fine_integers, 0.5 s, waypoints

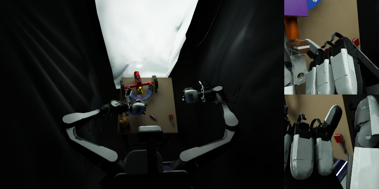R 483 -304 100, -1 -1 -100, 4 -100 1, 25, tips 49 95 61, 51 45 66, 27 74 -2, 39 71 -18, 48 69 -36. L 425 60 65, 33 -5 -94, -15 -99 0, 14, tips 33 -98 63, 36 -46 71, 25 -74 9, 40 -72 -4, 57 -69 -15. Camera -100 38 1163, 49 -1 -87, 1 -100 1
48328,-30372,9995,31312,661,-114,2502,4887,9459,6063,5074,4500,6585,2722,7372,-239,3901,7123,-1800,4796,6877,-3612,42452,6024,6461,30642,-2306,5267,1378,3321,-9763,6312,3592,-4641,7078,2516,-7404,870,4044,-7232,-438,5698,-6921,-1543

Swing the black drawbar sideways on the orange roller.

48332,-30376,10024,31319,642,-117,3033,4886,9456,6062,5079,4578,6550,2722,7372,-240,3912,7124,-1791,4784,6874,-3623,42408,6635,6347,30816,-1774,5204,0,3322,-9781,6316,3592,-4635,7080,2519,-7404,874,4045,-7232,-435,5698,-6921,-1544
